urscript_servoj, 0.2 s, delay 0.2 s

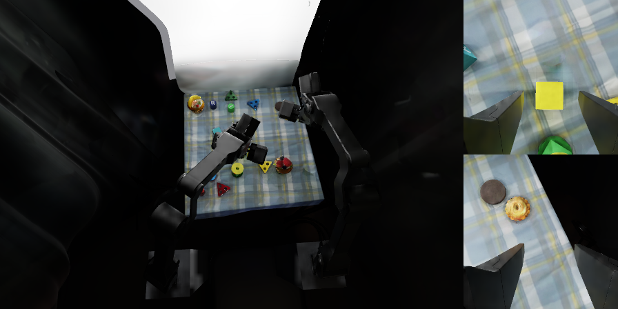R joints 4 118 99 -49 11 25, 483 -246 110, 37 -16 -91, -38 -92 0, 47. L joints -35 118 87 -35 -5 -11, 403 -16 60, 38 -16 -91, -39 -92 0, 50. Camera 51 33 875, 38 -1 -93, -5 -100 -1
servoj([0.0732, 2.0599, 1.7241, -0.8569, 0.1847, 0.4289]) # right
rq_move(116) # right
servoj([-0.6080, 2.0623, 1.5234, -0.6138, -0.0842, -0.1986]) # left
rq_move(107) # left

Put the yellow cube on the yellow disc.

servoj([0.0688, 2.0576, 1.7207, -0.8540, 0.1850, 0.4290]) # right
rq_move(114) # right
servoj([-0.6057, 2.0747, 1.4920, -0.5673, -0.0791, -0.1897]) # left
rq_move(106) # left
